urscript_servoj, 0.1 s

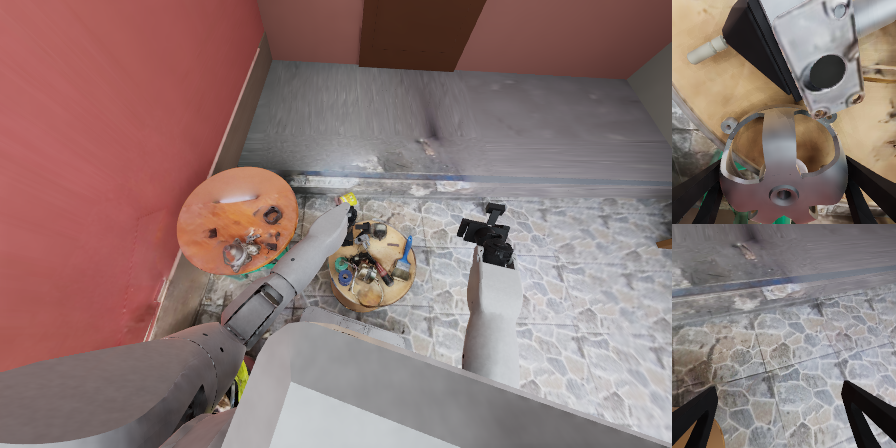R joints 6 -8 -1 97 1 -41 -1, 590 -297 222, 77 -11 -63, -1 -99 15, 89. L joints 6 10 -22 -72 -67 33 71, 481 152 28, -1 -1 -100, -95 -30 1, 81. Torso joints -353. Base. Head 18 66. Camera 140 78 940, 39 12 -91, 30 -95 0
servoj([0.1090, -0.1359, -0.0178, 1.6974, 0.0118, -0.7088, -0.0122]) # right
rq_move(2) # right
servoj([0.1101, 0.1829, -0.3754, -1.2492, -1.1671, 0.5774, 1.2413]) # left
rq_move(25) # left
set_torso([-0.353])
set_base([0.000, 0.000, 0.0000])
set_head([0.3071, 1.1579])

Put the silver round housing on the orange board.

servoj([0.1003, 0.2114, -0.3701, -1.3030, -1.1689, 0.5850, 1.2815]) # left
rq_move(142) # left
set_base([0.000, 0.000, 0.0007])
set_head([0.3070, 1.1598])
